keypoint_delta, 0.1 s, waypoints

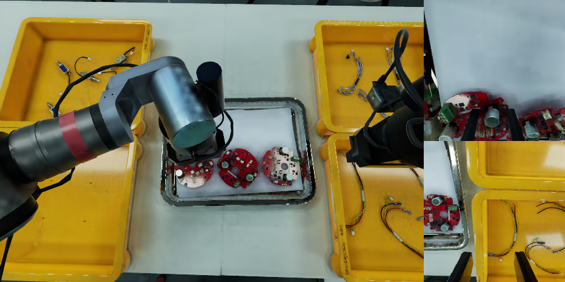R 285 451 106, 0 100 -1, 100 0 1, 47. L -31 558 134, 8 99 -10, 98 -6 21, 27. Camera 589, -1 96 29, 100 1 0

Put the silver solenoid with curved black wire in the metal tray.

R500500500496500500505500500 L492457506490504517484500506
